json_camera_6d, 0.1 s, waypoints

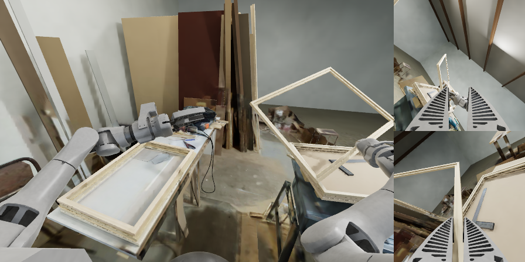R 712 67 685, 53 -5 84, 44 87 -23, 22. L 12 -63 586, 95 -29 14, 3 -36 -93, 44. Base. Camera 575, 1 -89 -45
{"right": {"position": [0.712, 0.067, 0.685], "rotation": [0.720, -0.495, -0.486, 0.444, 0.867, -0.226], "gripper": 0.022}, "left": {"position": [0.012, -0.063, 0.586], "rotation": [-0.319, -0.887, 0.334, 0.030, -0.361, -0.932], "gripper": 0.044}, "base": [0.000, 0.000, 0.000]}

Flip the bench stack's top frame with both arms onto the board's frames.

{"right": {"position": [0.734, 0.092, 0.674], "rotation": [0.707, -0.504, -0.496, 0.366, 0.861, -0.353], "gripper": 0.000}, "left": {"position": [0.007, -0.051, 0.594], "rotation": [-0.311, -0.894, 0.322, 0.079, -0.362, -0.929], "gripper": 0.045}, "base": [0.000, 0.000, 0.000]}
